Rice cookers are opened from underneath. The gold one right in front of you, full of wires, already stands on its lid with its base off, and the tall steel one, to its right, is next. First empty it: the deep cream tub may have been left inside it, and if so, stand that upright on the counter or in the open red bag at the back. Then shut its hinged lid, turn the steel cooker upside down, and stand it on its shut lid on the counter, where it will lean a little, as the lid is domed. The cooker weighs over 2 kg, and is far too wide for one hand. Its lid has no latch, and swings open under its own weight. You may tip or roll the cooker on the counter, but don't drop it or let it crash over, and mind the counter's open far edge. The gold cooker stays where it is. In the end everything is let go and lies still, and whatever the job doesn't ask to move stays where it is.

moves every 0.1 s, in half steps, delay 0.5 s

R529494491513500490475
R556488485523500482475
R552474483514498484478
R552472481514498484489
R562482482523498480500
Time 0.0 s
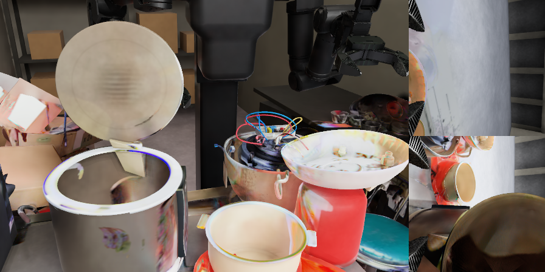C522 R475569468529530409405501470095e413507588 L593538430500530405400499499095e587563551

R555470479514496484500e487548460
R551464477510496484500e486548452
R560470482515494481500
R557462478511494482500
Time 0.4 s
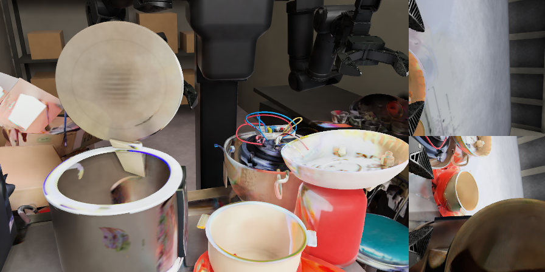C522 R483569466532539414405514471071e412511585 L593538430500530405400499499095e587563551

R567448475511490480500
R583440476514488473500
R590416469508482472500e504578376
R591412473508478472500e502564362
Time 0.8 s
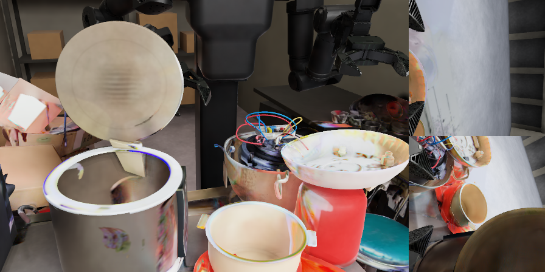C522 R494566464539547421409531473070e411521578 L593538430500530405400499499095e587563551

R580404479500472478500
R572396484495468481500
R555396489490466489500
R543396491485464494500
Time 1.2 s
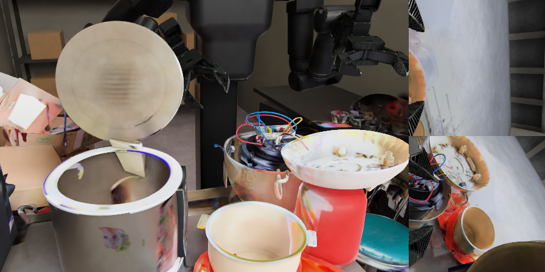C522 R509558462553549431418550472070e413535563 L593538430500530405400499499095e587563551

R523404490482464503500
R509414490483464509500
R492426487485466517500
R481434485485468521500
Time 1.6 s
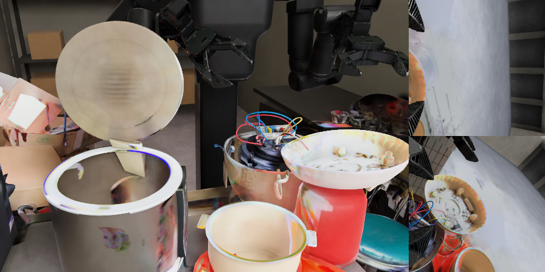C522 R525540461573542446434564459070e412542537 L593538430500530405400499499095e587563551

R472444478486472525500
R468452475488474526500
R465460471493476530500
R462466468495478531500
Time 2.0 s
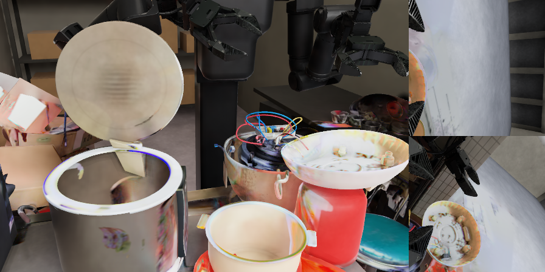C522 R530523462585540465447559439070e407532512 L593538430500530405400499499095e587563551

R462472464497480533500
R464476463499482533500
R465486459501484532500
R464492455504486534500
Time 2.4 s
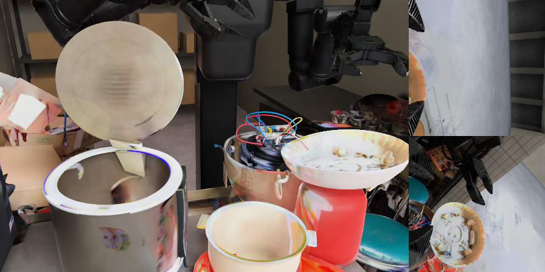C522 R525515461583553482453548425070e405513494 L593538430500530405400499499095e587563551

R464504451506490536500e548396460
R463512445506492538500e548380472
R460522440504498538500
R462524439502504538500
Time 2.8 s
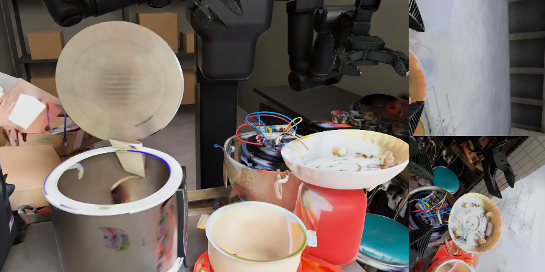C522 R516513455569572494455537419070e412496480 L593538430500530405400499499095e587563551

R466516453499504529500e538390512
R466522453496508527500
R470538454498510527500
R473548460502510526500
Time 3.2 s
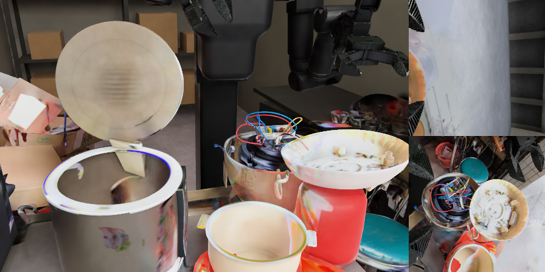C522 R509517447550586505453532418070e421478473 L593538430500530405400499499095e587563551

R478550467502512522500
R476556467500514522500
R474560468502516522500e542476495
R475562472501518520500e542476495
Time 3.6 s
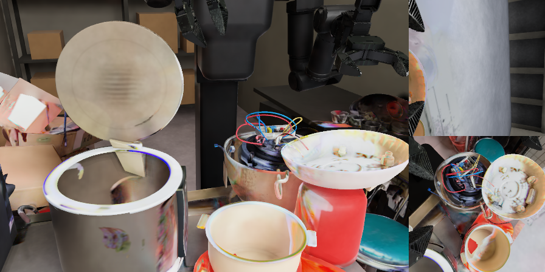C522 R503522438533594504444523420070e428460474 L593538430500530405400499499095e587563551

R469562471498518523500
R469564475499518520500
R483540485500510512500
R484546488500512512500
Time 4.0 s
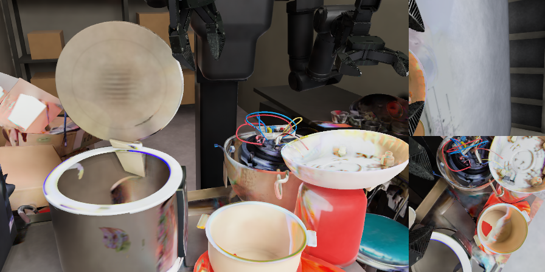C522 R498534431518598504434515426070e436457471 L593538430500530405400499499095e587563551

R481558485499516516500e535500490
R471570484501518518500e540506487
R478546489500512514500
R482538491500510510500
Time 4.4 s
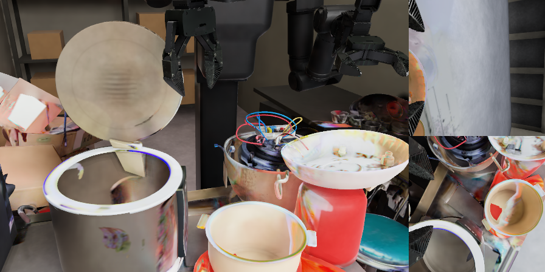C522 R494545426506600502424505435070e444455469 L593538430500530405400499499095e587563551

R487538492499510508500
R485540494501510508500
R489532498501508508500
R491524497501506506500
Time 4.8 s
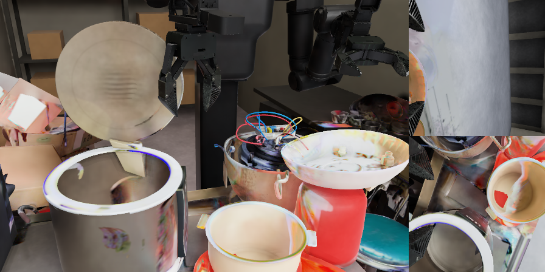C522 R490556423496600501418498443070e449456467 L593538430500530405400499499095e587563551

R493520497501504504500
R493518497501504504500
R494518499501504504500
R493516497501504504500
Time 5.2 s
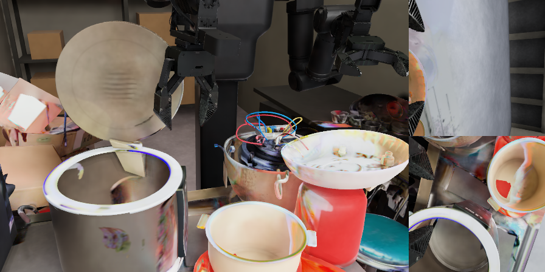C522 R488562421491600501414493449070e452458466 L593538430500530405400499499095e587563551

R493516497501504504500
R496512499
R498506500e495512497
Re493508497
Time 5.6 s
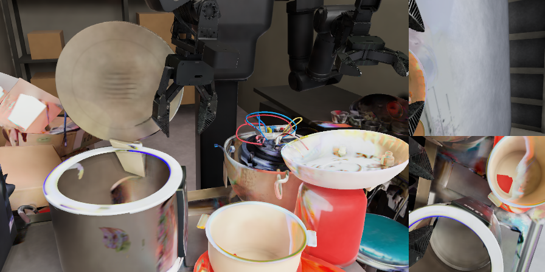C522 R486566421488599502413491451070e454460465 L593538430500530405400499499095e587563551

R502502502
hold
hold
hold
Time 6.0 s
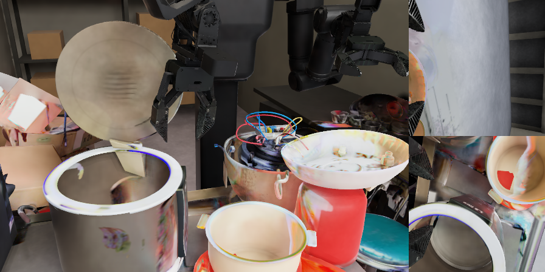C522 R485568420486599502412489453070e456461464 L593538430500530405400499499095e587563551

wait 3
R486528502500502500500
R474550504500504498500
R475546508
R485540507
R492538501
R493538505
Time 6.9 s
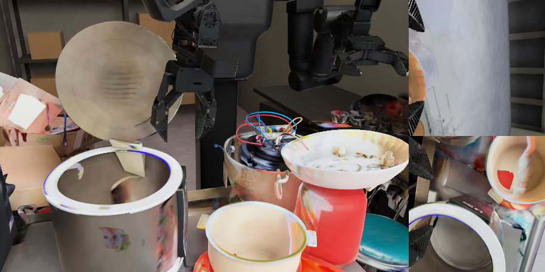C522 R485569420486599502412489453070e455463464 L593538430500530405400499499095e587563551

R494532503
R496524501
R498520500
R498516498
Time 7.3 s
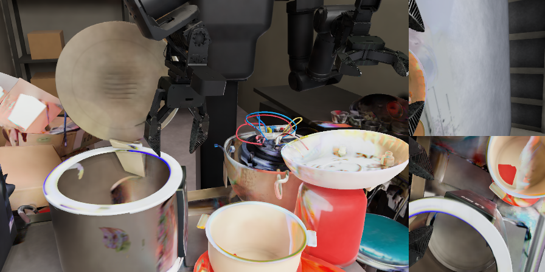C522 R482577420487599502411489455070e451467463 L593538430500530405400499499095e587563551

R498516498
R498516498e493518497
R498516500e493520497
R498512502
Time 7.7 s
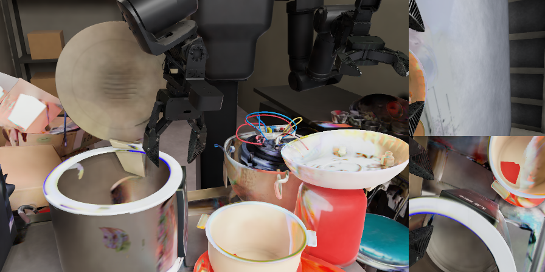C522 R481583421487599503411490455070e451470462 L593538430500530405400499499095e587563551

R498506500
hold
hold
hold
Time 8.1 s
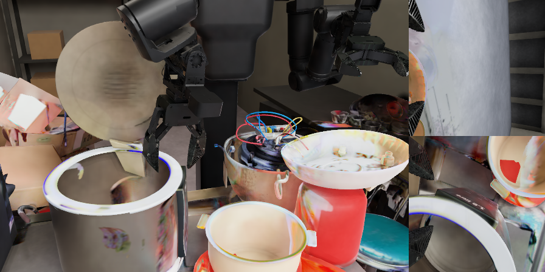C522 R480586421487599503411490455070e450472462 L593538430500530405400499499095e587563551

R500500498500502500460
R500500498500502500460
R500500500500500500460
R500500502500500500460
R500500500500500500467
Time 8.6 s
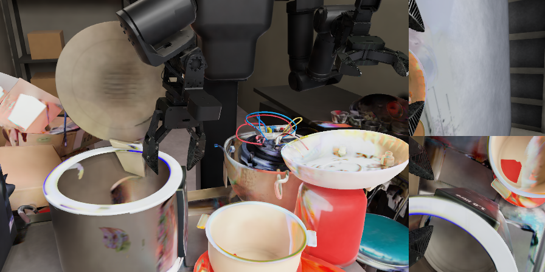C522 R480587421487599503411490455070e450473462 L593538430500530405400499499095e587563551

R500500500500500500475
R500500498500500500476
R500500498500500500476
hold
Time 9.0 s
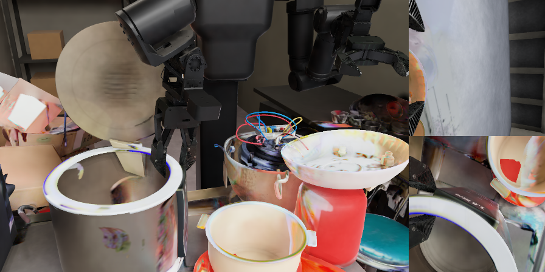C522 R480587421487599503411490455029e450473462 L593538430500530405400499499095e587563551

hold
hold
hold
R499500506500494500490
R498500512500490500490
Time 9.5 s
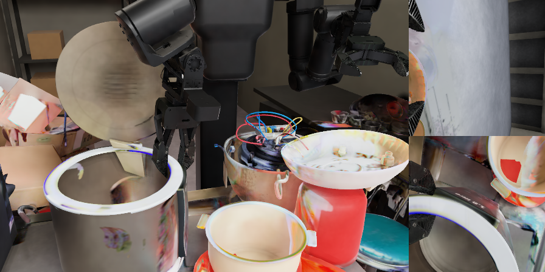C522 R480587421487599503411490455025e450473462 L593538430500530405400499499095e587563551

R495500521502484500490
R491500530502480498490
R484500539504472497490
R479498546505468495490
R475498547507466495490
R475500547507468495490
R473500543506468497490
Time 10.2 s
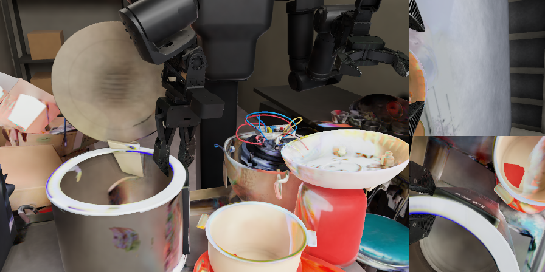C522 R480587423488599502415490448024e448473462 L593538430500530405400499499095e587563551

R473498543506466499490
R471498543504466499490
R472498541504466499490e453510520
R472498539504466499490e453510520
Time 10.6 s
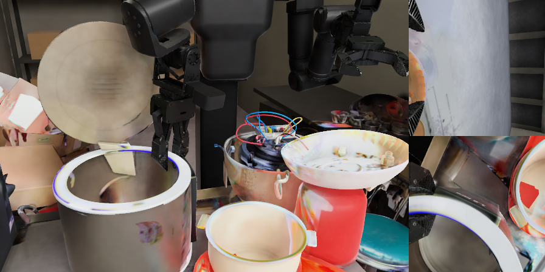C522 R477587431491600502430495429023e440471465 L593538430500530405400499499095e587563551

R474500537502468500490
R476498536502468498490
R471498533502466500490
R468498530502466500490
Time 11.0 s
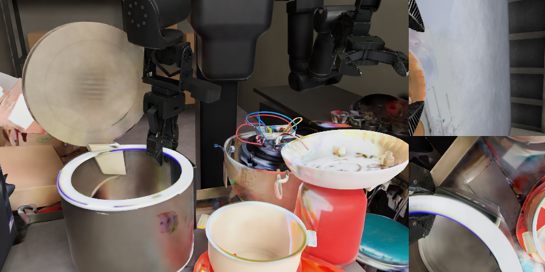C522 R472587437491600501450496414022e433471468 L593538430500530405400499499095e587563551

R468498528502466500490
R466498526502468500490
R465498522502468500490
R466498518500468500490
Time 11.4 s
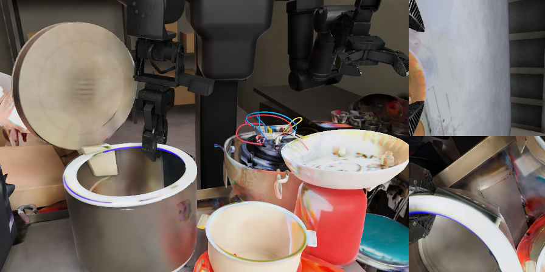C522 R467587443491600499473497404022e425471472 L593538430500530405400499499095e587563551

R466498516500468500490
R478498512500482500490
R479498509502486502490e477498522
R479498508502482502490
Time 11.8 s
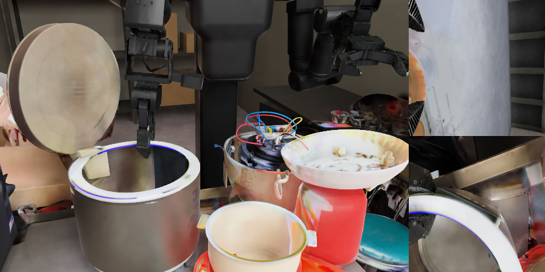C522 R461587447492600497498497400022e418469477 L593538430500530405400499499095e587563551

R481500507500482500490
R489498506500490498490
R489498506502490498490
R487500504502486500490
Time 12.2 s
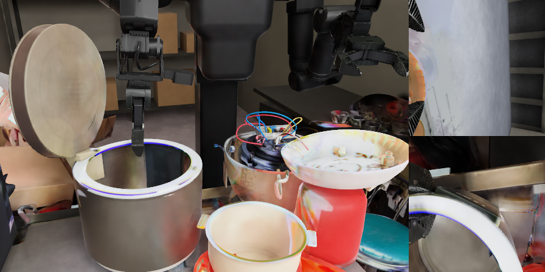C522 R456587449492600496518497402022e412466483 L593538430500530405400499499095e587563551

R486500502500486500490
R488498502500490500490
R488498504502490500490
R492500503e486508512
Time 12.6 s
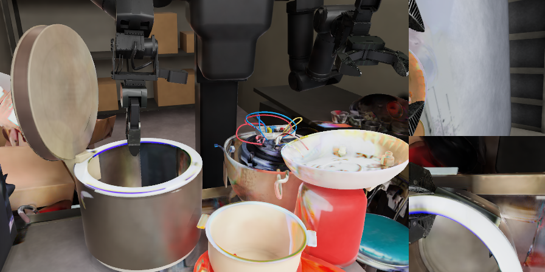C522 R453587449492600495529497404022e409466486 L593538430500530405400499499095e587563551

R496498503e487512510
hold
hold
hold
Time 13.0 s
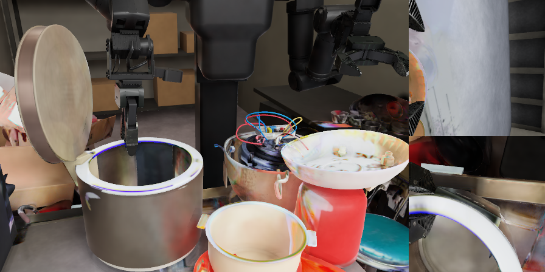C522 R451587449493600494538497408022e408464489 L593538430500530405400499499095e587563551

hold
hold
hold
hold
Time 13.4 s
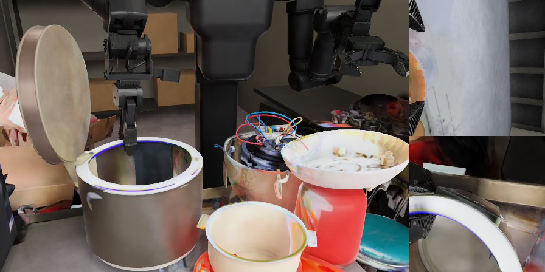C522 R450587449493600494540498408022e406465490 L593538430500530405400499499095e587563551

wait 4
R502484500498500500532
R504468501498500500532
R507446495494502499528
R505436495491506497513e469502546
R510448484481514493500e461526547
R515468477472522488500
R515480481470524489500
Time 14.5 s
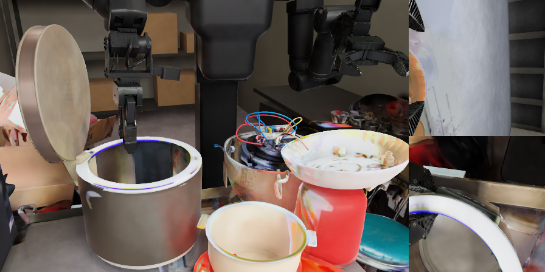C522 R450585450493600495540498408032e405465492 L593538430500530405400499499095e587563551

R515484483472524488500
R514488486472522488500
R512490488474522490500
R511492494474522490500
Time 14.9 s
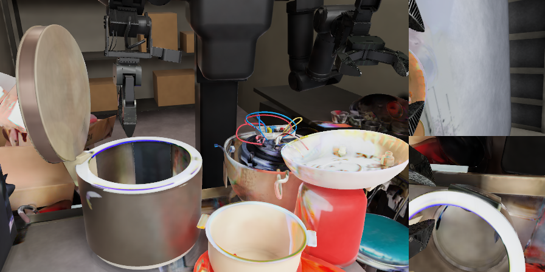C522 R451574448494599485532488406053e400466499 L593538430500530405400499499095e587563551

R511494494472520488500
R508498501473520486500
R504498501474520488500
R502496502474522488500
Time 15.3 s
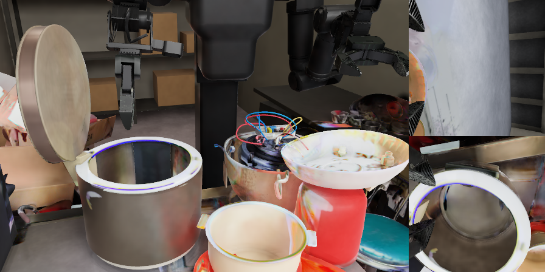C522 R453569442496593464513465407053e397474501 L593538430500530405400499499095e587563551

R502496502473522486500
R501496506473520484500
R496500511473520486500
R495502519473520486500
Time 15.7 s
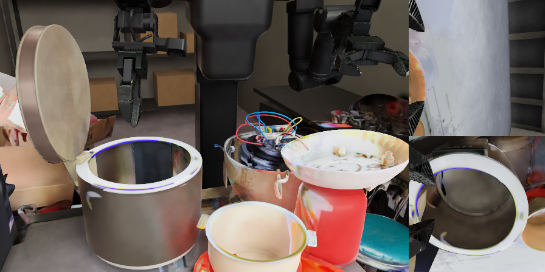C522 R455566440497583445496445417053e396480501 L593538430500530405400499499095e587563551

R496504523473518484500
R493506530475516482500
R491506534475516482500
R488506538475516482500
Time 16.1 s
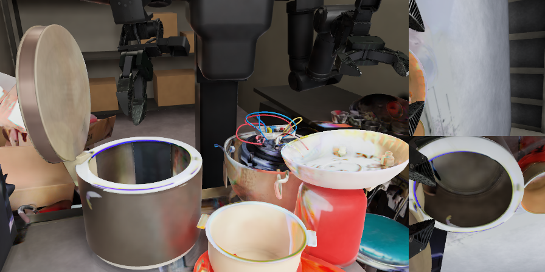C522 R456562439496569428479429433053e395484502 L593538430500530405400499499095e587563551

R487508543476516480500
R482510550478514477500
R480510552478512477500
R475510559480512477500
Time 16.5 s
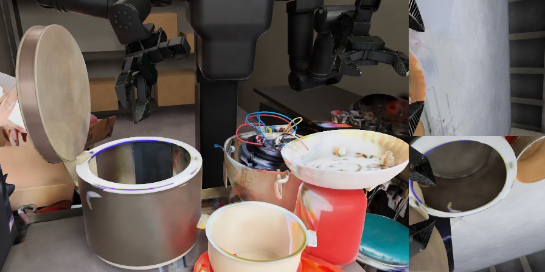C522 R455559440494551414462419455053e392489509 L593538430500530405400499499095e587563551

R474510561482512475500
R466508562481510473500
R463506561481506473500
R457504560485506472500
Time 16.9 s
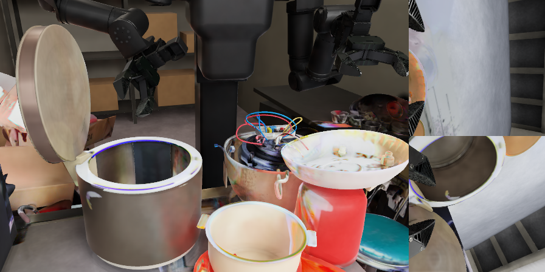C522 R454556446492532405446419477053e390493519 L593538430500530405400499499095e587563551

R458496555487504470500e500474561
R455486548487502470500
R452480542489500467500
R450470530489498467500e514462587
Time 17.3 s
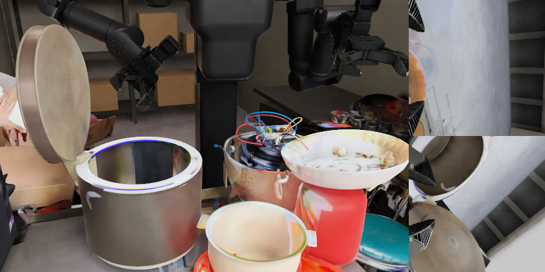C522 R450554455492515401429430495053e388493531 L593538430500530405400499499095e587563551

R449462521489496467500e518464582
R444448505489498467500
R448442492491496467500
R450434478493492467500
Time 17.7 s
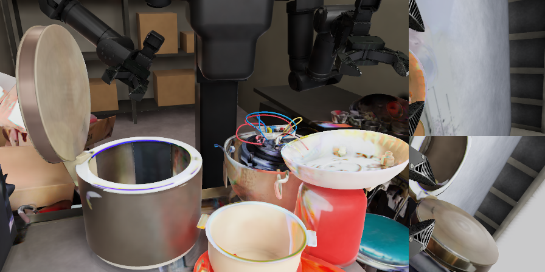C522 R444550463494504400414449503053e388488543 L593538430500530405400499499095e587563551

R450428468493490467500
R452420455493490469500
R457420446495488468500
R476454467497492482500e498466466
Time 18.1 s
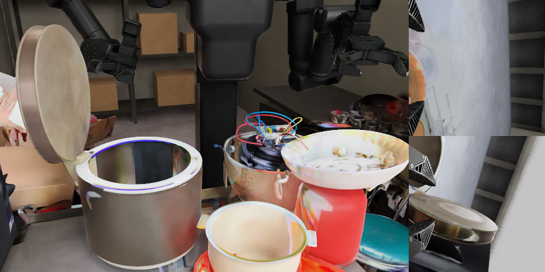C522 R436540465499497400404473502053e391481556 L593538430500530405400499499095e587563551

R493494495
R501508504
R498506502
R498506502
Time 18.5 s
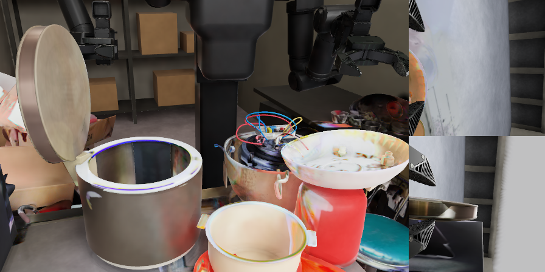C522 R427523456505490401400499496053e392473556 L593538430500530405400499499095e587563551

R498506502
R498504502
hold
hold
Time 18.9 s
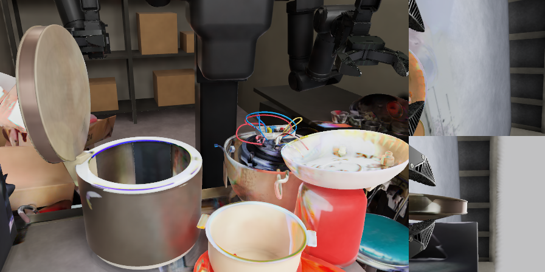C522 R425519453506488401400503493053e392469552 L593538430500530405400499499095e587563551

hold
hold
R499498480 L500500500500500500460
R495496458 L500500500500500500460
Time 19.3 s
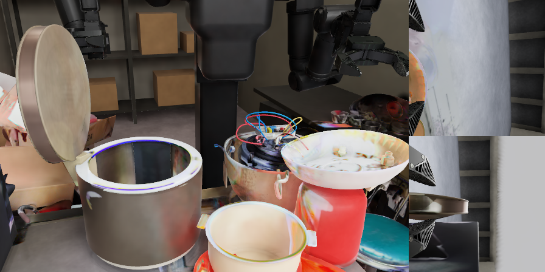C522 R425520454506489401400503493053e392469552 L593538430500530405400499499095e587563551

R499492447 L500500500500500500460
R501492447500500498500 L500500500500500500460
R503492447 L500500500500500500460e523496506
R507492446 L500500500500500500460e528494508
R517494467499498506500 L510502500500498498460
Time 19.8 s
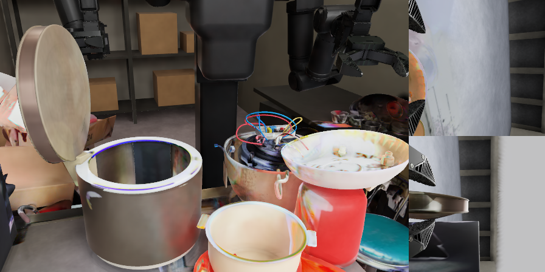C522 R424520451506489401400504494053e391470551 L593538430500530405400499499085e587563551

R527496490500498510500 L502500500500500500473
R538494500497500517500 L498502500500500500486
R551494500496498523500 Le530494507
R567496499493498530500e497508482 L489500496499504494500e552486520
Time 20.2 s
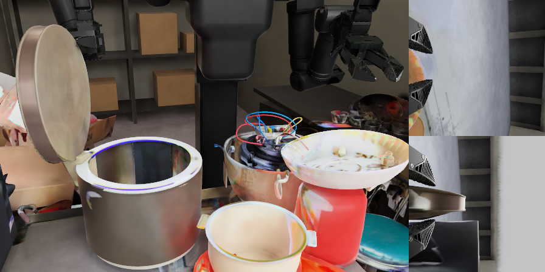C522 R424519441505489401400504494053e390471547 L592538430500530405400499500034e588563552

R575498500489498534500e493514471 L483502493496510488500
R557498501493496519500 L479504495497510492500
R553504501493496519500 L462510492498516488500
R563514502489496530500 L443506483493522481500
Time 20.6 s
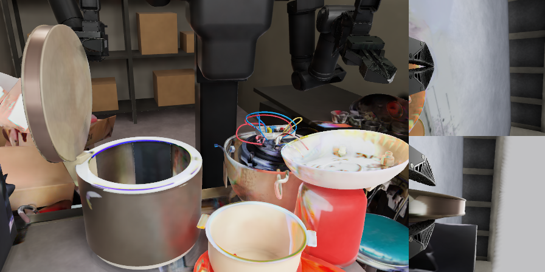C522 R429519438506490401400494494053e390472545 L593538430500530405400499500000e591563553

R551508500491496518500 L456508489496518487500e559474515
R548510498491496518500 L452514492498520486500e558470509
R559518500486494529500 L447506484492522479500
R573526502485492533500 L428510481490528477500
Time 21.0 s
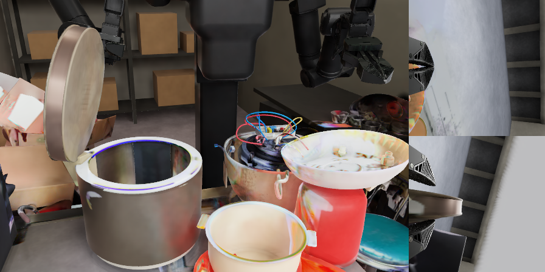C522 R440520438509486401404474495053e389474541 L590538428496527404400506505000e599560557

R569530501485492533500 L426510482490530477500
R567534501487490531500 L430512481492528477500
R563538502487488531500 L434508480492528477500
R559546502487488533500 L432506481490528477500
